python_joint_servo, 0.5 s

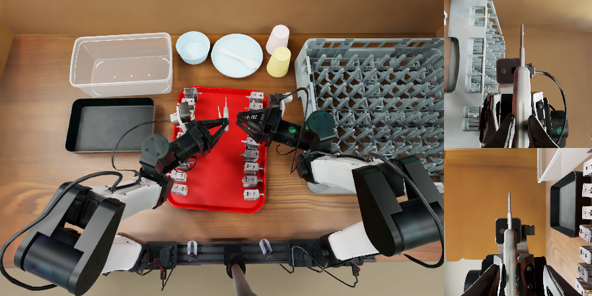R joints 12 100 30 68 -56 88, 328 -27 194, 34 94 -2, -3 -1 -100, 34. L joints -20 92 21 70 34 -87, 315 18 202, 55 -84 0, 0 0 100, 11. Camera 60 28 787, 31 -1 -95, -2 -100 0
right.servo_j([0.217, 1.746, 0.527, 1.186, -0.985, 1.543])
right.gripper.move(0.034)
left.servo_j([-0.352, 1.612, 0.372, 1.222, 0.600, -1.519])
left.gripper.move(0.011)

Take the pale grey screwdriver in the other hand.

right.servo_j([0.220, 1.738, 0.519, 1.192, -0.983, 1.547])
right.gripper.move(0.035)
left.servo_j([-0.347, 1.623, 0.357, 1.228, 0.571, -1.514])
left.gripper.move(0.000)
